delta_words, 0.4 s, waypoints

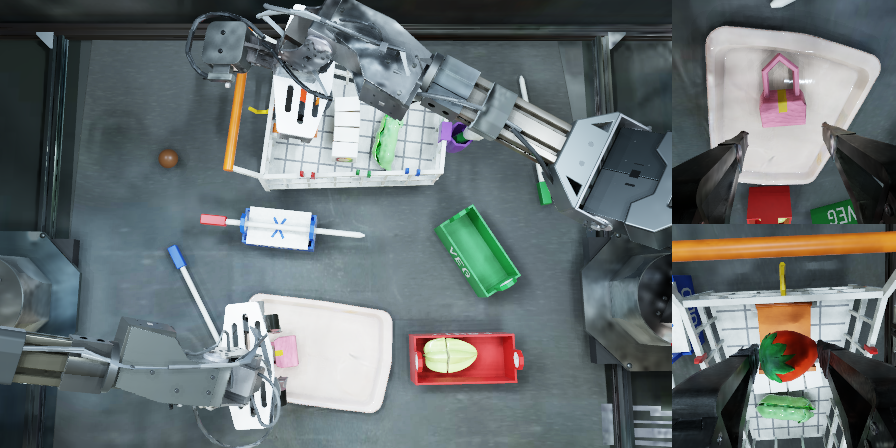R -48 700 256, -24 97 3, 14 0 99, 43. L -74 799 -76, 18 98 2, -11 0 99, 58. Camera 862, 1 99 14, 100 -1 0

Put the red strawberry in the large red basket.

R right 99 up 5 near 117 tipaway 1 ccw 3 tipright 4 close 1 L tipaway 0 open 1
